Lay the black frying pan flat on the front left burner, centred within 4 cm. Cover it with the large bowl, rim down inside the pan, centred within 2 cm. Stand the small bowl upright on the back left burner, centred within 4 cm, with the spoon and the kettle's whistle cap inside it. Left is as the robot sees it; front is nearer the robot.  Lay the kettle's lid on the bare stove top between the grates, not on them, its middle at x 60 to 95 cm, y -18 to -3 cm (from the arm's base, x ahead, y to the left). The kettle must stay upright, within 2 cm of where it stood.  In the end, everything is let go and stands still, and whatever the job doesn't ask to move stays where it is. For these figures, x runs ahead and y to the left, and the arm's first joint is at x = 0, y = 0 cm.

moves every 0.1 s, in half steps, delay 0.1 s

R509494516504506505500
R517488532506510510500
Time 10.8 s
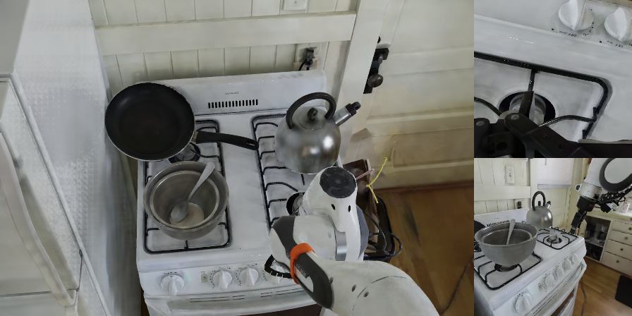C552 R541786412493597524405501469088e559683285

R537474570514522521489
R554462602519530528489
R568452630525536534485
R575450646527540535494
R577452656528542536490
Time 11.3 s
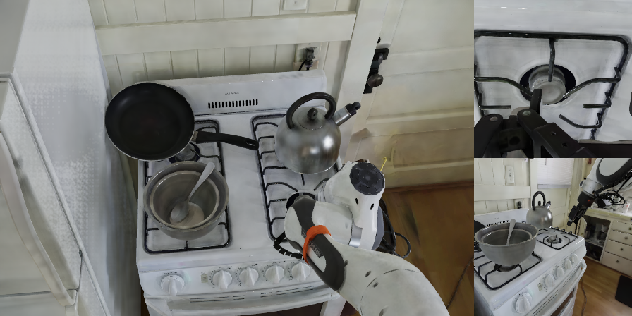C552 R550779426482591538402486487070e559683289

R575454659528542536495
R575456664528542536490
R574458665527542535500
R577458667527542533493
R579458668529542534500
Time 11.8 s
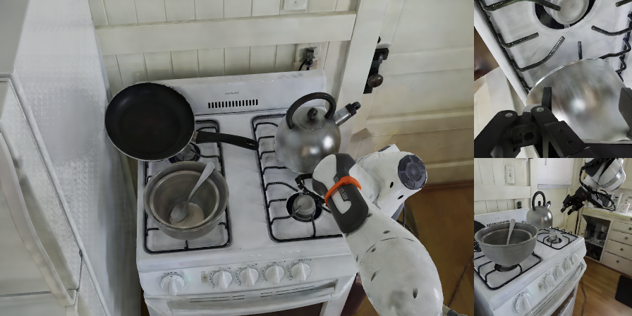C552 R563770451474576559409460511059e556686304

R583458670529542534500
R587460670529544534500
R583462666528542531500
R578466661528540531500
R560474633523532524500
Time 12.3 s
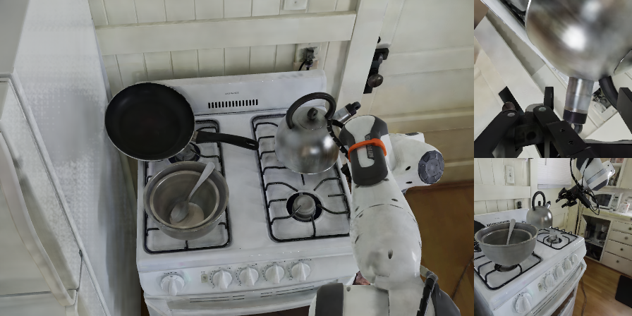C552 R577762477476558578427437525057e554693321

R547480605518524517500
R531486572511514508500
R519486549509508505500
R512486532508506502500
R508486523505506503500
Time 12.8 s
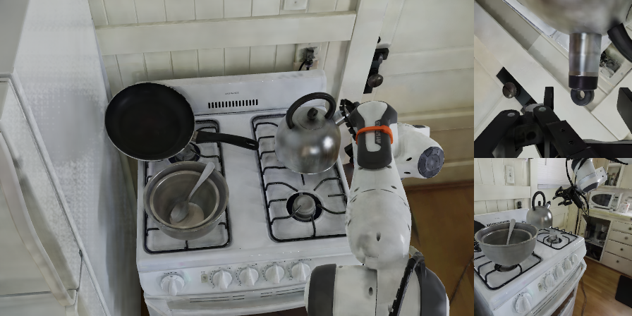C552 R582761487479552583434430527057e554699331

R507488520504504500500
R508490518
R508494515
R506498510
R503500506
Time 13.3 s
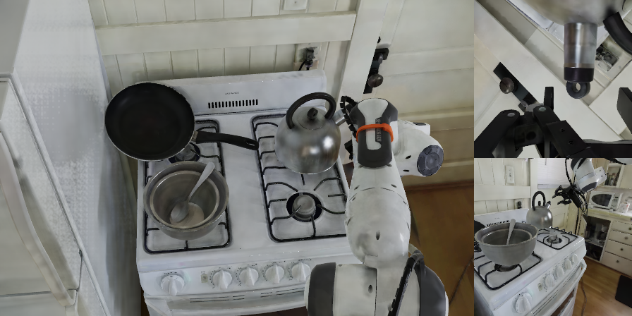C552 R583760490480551584434430527057e554700332

hold
hold
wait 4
R496506511
R493512526499502502500
R489524549
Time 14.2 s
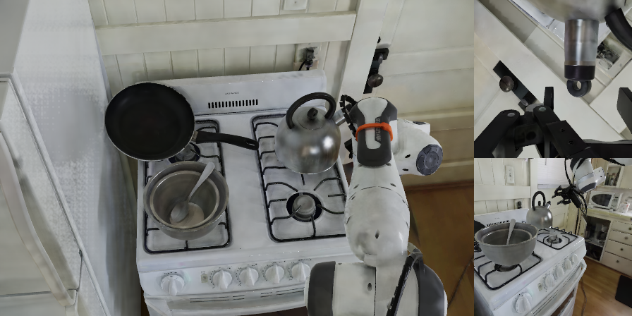C552 R583760491481550584434430527057e554701334

R486536568
R489540569
R494538565
R498528554
R500518546
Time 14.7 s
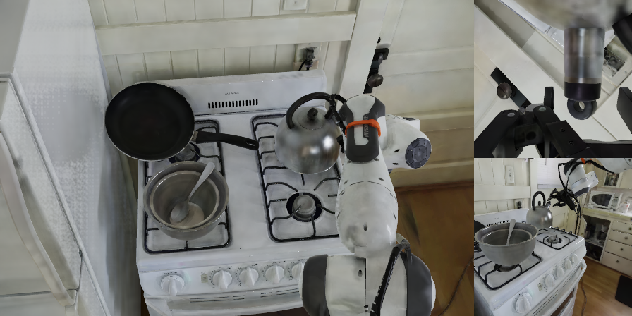C552 R580766500481551584435429528057e553708341

R501506532
R502500522
R502496513
R502496508
R502498505500502500460
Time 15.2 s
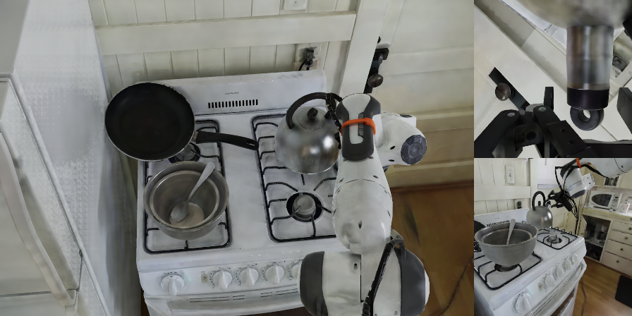C552 R580767504481550584435429528057e553711344

R501502503500502500460
R500504500500500500460
R498504499500500500460
R498502499500500500465
R498502499500500500466
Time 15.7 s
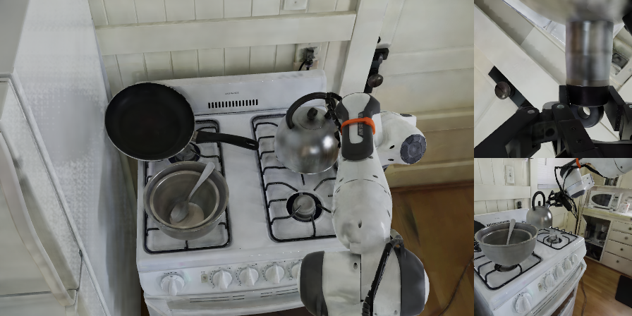C552 R581767504481550585436429528034e553712345

R499502497500500500466
hold
R504496500
R509492500
R512486502
R516482504
R526470507
R535462510
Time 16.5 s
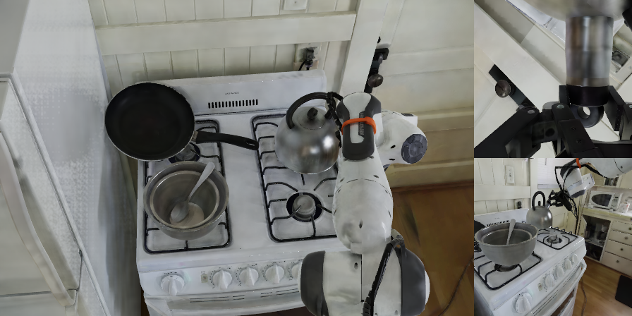C552 R582766505482550585436429528034e554712344

R543452501
R544446490
R519448449492494498490
R489448412486492497490
R428462390478488495490
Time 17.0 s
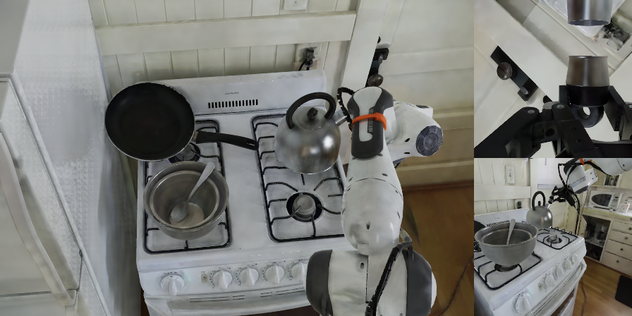C552 R590757503485550585434431529034e555709342

R381478376469486494490
R347494371464486494490
R339508369460486494490
R347516367460488494490
R358520368458490493490
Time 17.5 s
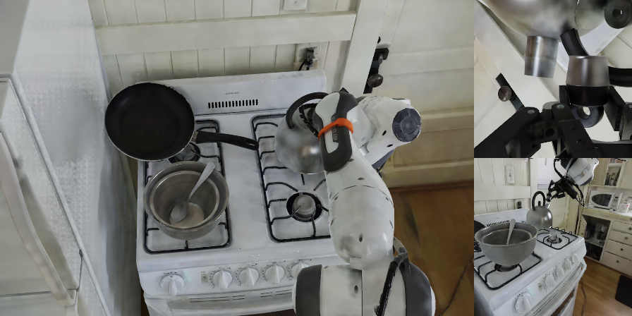C552 R565752489483565574426442535034e548698329

R363522366458490493490
R367522368458490493490
R369522372458490493490
R369522376458492493490
R371522382458492493490
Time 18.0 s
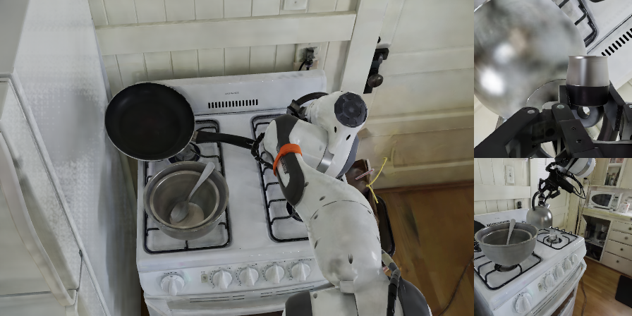C552 R536754473485580557420456541034e543692318

R373524385457492490490
R375524391458492489490
R375520400458494489490
R373516408459494487490
R373516415460494485490
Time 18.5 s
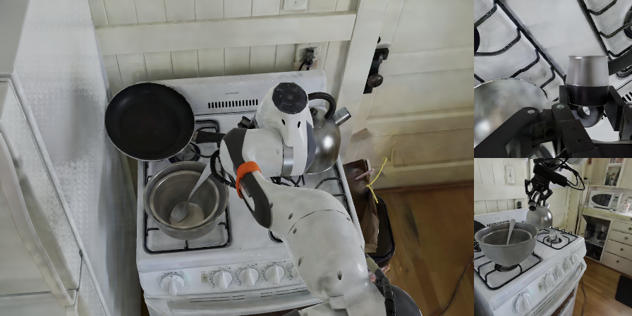C552 R507757456486592537415470543034e538691314

R373518424459494482490
R374522431460494481490
R371522436461494479490
R369520440461494479490
R378534445463494480490
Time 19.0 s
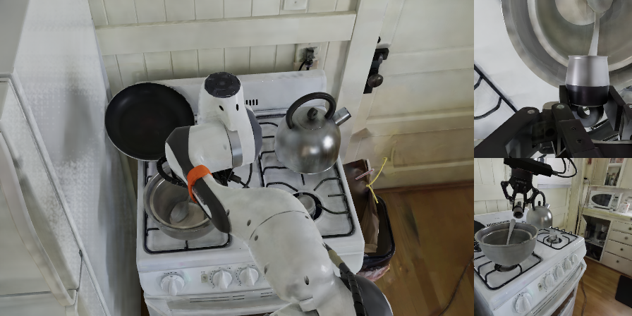C552 R479760442492598515410486542034e528697319

R384548450467494482490
R419580465473496487490
R451604478480498491490
R483618486487500495490
R500620488490502497490
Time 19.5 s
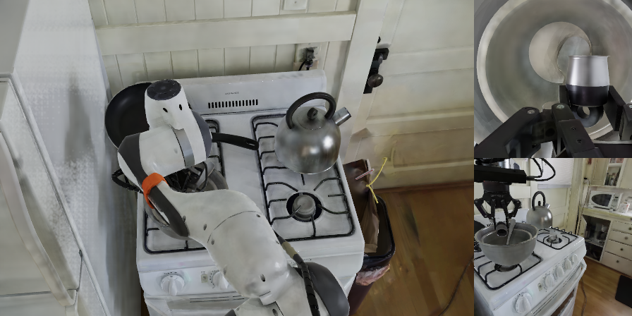C552 R463775437500600502408499540034e518707327

R503604486493502501490
R504590480494502503490
R506564476494502503490
R504546475494502503490
R504524475494500503490
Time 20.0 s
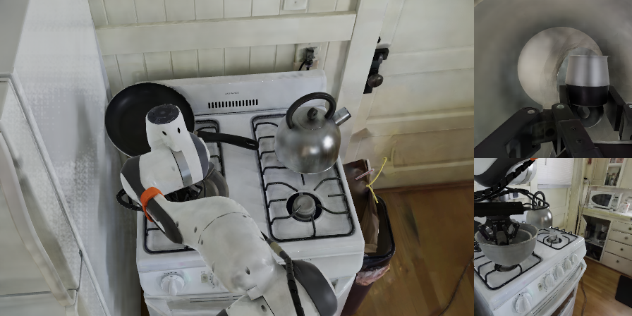C552 R462793438501600502409500541034e515710329

R506512476495500502490
R506508476495500502490
R505504478
R505502478495500502514
R505502478495500502514
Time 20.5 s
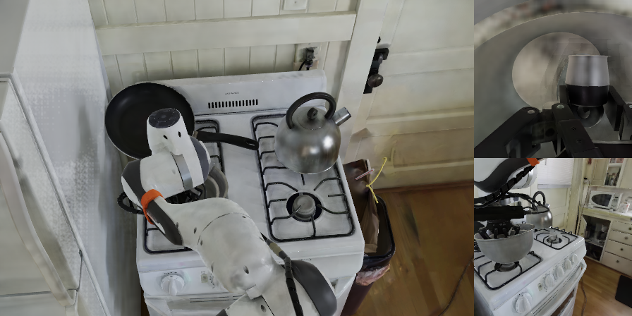C552 R462794438501600502409500541034e515710329

R507502479495500502514
R507498483496500503508
R507494488
R507492492
R505494496
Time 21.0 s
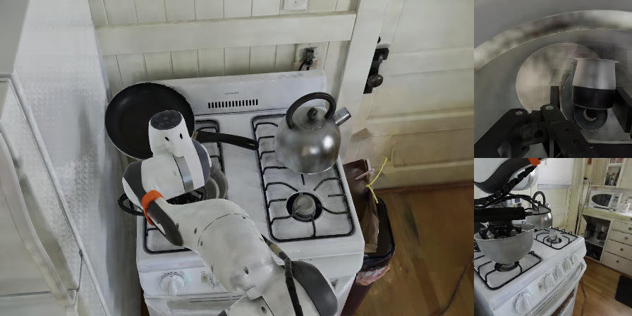C552 R463795435500600499409500542048e515709328

hold
hold
R499504502
R498504504
R498504504
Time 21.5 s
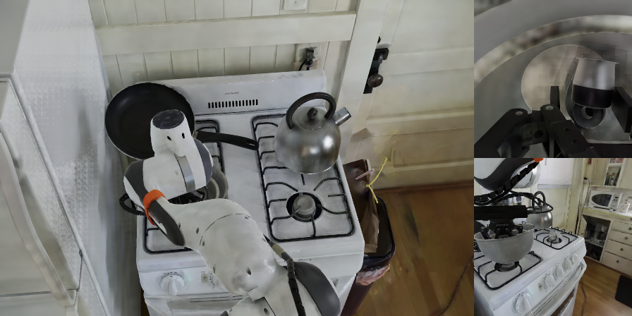C552 R463794434500600499409500541048e516708327

R498502504
R498502504
R498502504
R498502504
R498502504
R498482504
R498462504
R498422504
R502384501
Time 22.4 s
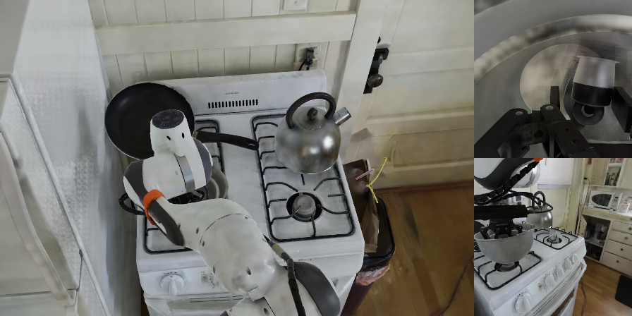C552 R463792435499600500409499541048e516707327

R512362482502512501500
R524356465504522505500
R537386445508536507495
R546420427509546509495
R555454412512552511492
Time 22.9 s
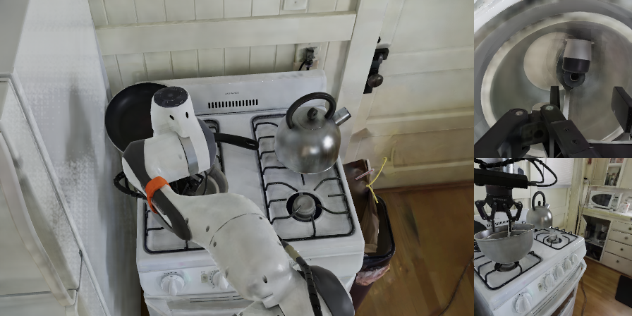C552 R464769433494600506415492551043e522700320

R557478404515556515500
R561488392515560518494
R564488382518564521500
R564486378518562521494
R562484379520560522500
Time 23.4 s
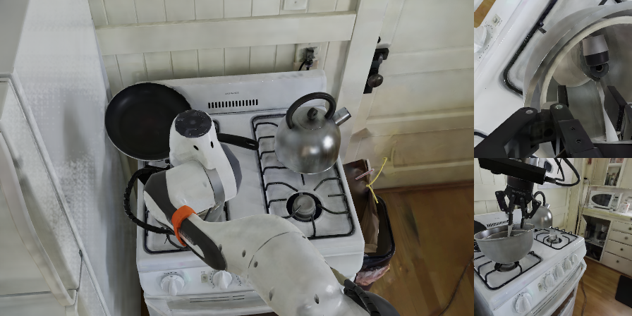C552 R473766421489597521441477577036e538688303

R548484396515546519500
R534486416512534516500
R521488445509520509500
R512492470506514506500
R508494486504508500500
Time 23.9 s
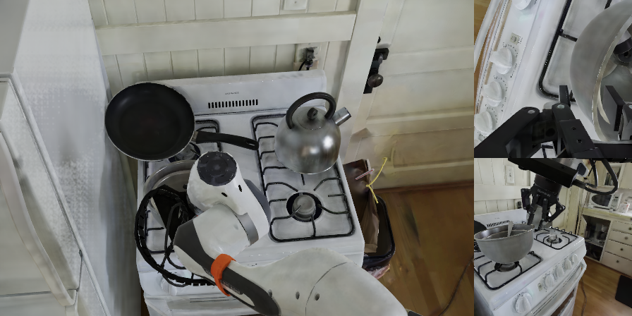C552 R479764408485594529460467585034e555683292

R505494496503506499500
R503494499504506497500
R503492499504506497500
R503492499504504497500
R504494500
